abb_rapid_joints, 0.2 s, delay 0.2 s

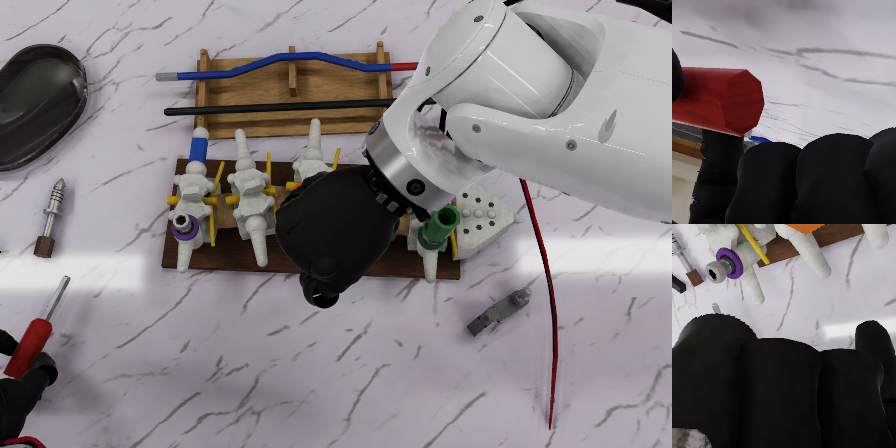R joints -24 -58 0 -90 -112 -47 -44, 346 13 123, 12 -2 -99, 41 -91 7, 42, tips -25 -113 211, -14 -165 205, -24 -125 103, -9 -127 94, 10 -120 89. L joints 129 -48 -64 -112 -6 46 70, 261 337 33, 70 -26 -67, 36 93 2, 21, tips -4 144 195, 3 163 185, -15 136 94, 0 136 82, 16 127 79. Camera 151 -2 700, 35 2 -93, 0 -100 -2
T_ROB_R: MoveAbsJ [-24.5,-57.8,0.0,-89.6,-112.0,-47.0,-44.4], vmax, fine, tool0;
T_ROB_R: g_MoveTo 41.6;
T_ROB_R: Set_thumb [-25.0,-113.3,211.0];
T_ROB_R: Set_index [-13.7,-164.8,205.4];
T_ROB_R: Set_middle [-24.2,-124.9,103.2];
T_ROB_R: Set_ring [-8.6,-126.9,94.0];
T_ROB_R: Set_little [9.8,-120.1,89.2];
T_ROB_L: MoveAbsJ [129.2,-48.2,-64.0,-111.7,-6.1,46.0,70.4], vmax, fine, tool0;
T_ROB_L: g_MoveTo 20.8;
T_ROB_L: Set_thumb [-3.8,143.8,194.7];
T_ROB_L: Set_index [2.9,162.8,185.2];
T_ROB_L: Set_middle [-14.9,135.8,93.9];
T_ROB_L: Set_ring [0.3,135.5,82.4];
T_ROB_L: Set_little [15.9,126.5,79.4];

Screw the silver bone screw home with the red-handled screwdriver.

T_ROB_R: g_MoveTo 44.8;
T_ROB_R: Set_thumb [-24.3,-114.0,210.9];
T_ROB_R: Set_index [-13.2,-164.2,205.1];
T_ROB_L: MoveAbsJ [128.0,-28.3,-59.8,-123.1,14.7,59.4,49.2], vmax, fine, tool0;
T_ROB_L: g_MoveTo 3.3;
T_ROB_L: Set_thumb [-4.1,143.7,194.9];
T_ROB_L: Set_index [2.8,162.8,185.3];
